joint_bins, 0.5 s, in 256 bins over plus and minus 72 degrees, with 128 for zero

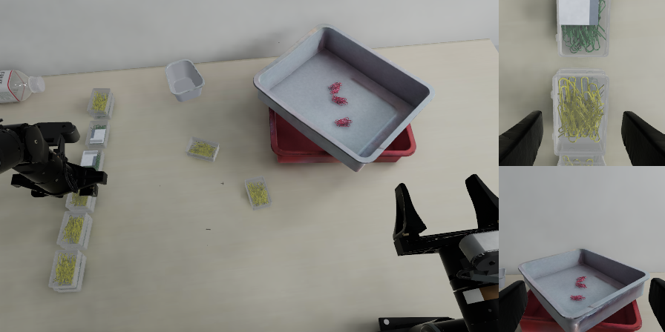R joints 2 1 1 2 2 -2, 189 -295 259, 100 3 3, 3 -100 0, 100. L joints 6 109 -59 -1 38 5, 353 299 53, 15 -2 -99, -8 -100 1, 62. Camera -3 -4 721, 49 -6 -87, -11 -99 1

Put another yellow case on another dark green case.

128 128 128 128 128 128 255 105 128 125 133 131 97 159
